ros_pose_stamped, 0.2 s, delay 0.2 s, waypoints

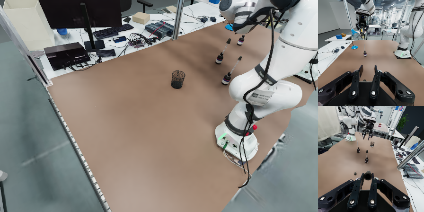R 533 -406 377, -2 78 -62, 97 18 19, 27. L 433 -24 346, 4 -88 -47, -100 -3 -1, 41. Camera -57 1143 755, 46 -46 -76, -63 -77 8
right_pose: {position: {x: 0.5329, y: -0.4064, z: 0.3773}, orientation: {x: -0.545, y: -0.717, z: -0.339, w: 0.271}}
right_gripper: {position: 0.0272}
left_pose: {position: {x: 0.4327, y: -0.0239, z: 0.3457}, orientation: {x: 0.613, y: -0.598, z: 0.376, w: 0.355}}
left_gripper: {position: 0.0414}

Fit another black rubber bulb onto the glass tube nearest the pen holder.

right_pose: {position: {x: 0.4950, y: -0.3241, z: 0.3785}, orientation: {x: -0.528, y: -0.637, z: -0.424, w: 0.367}}
right_gripper: {position: 0.0000}
left_pose: {position: {x: 0.4254, y: -0.0292, z: 0.3660}, orientation: {x: 0.556, y: -0.548, z: 0.447, w: 0.438}}
left_gripper: {position: 0.0407}
